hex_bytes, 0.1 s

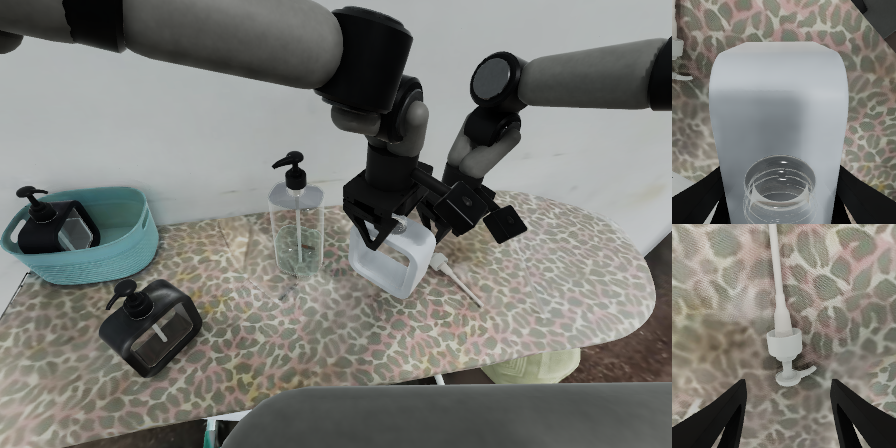R 185 423 383, -2 100 -10, -87 -7 -49, 54. L 63 330 306, 1 100 -3, -62 -2 -78, 50. Base. Camera 509, 0 72 70, 100 0 0

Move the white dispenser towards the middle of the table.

7D882580183382B79D6487D881C8248177D271A907800800800
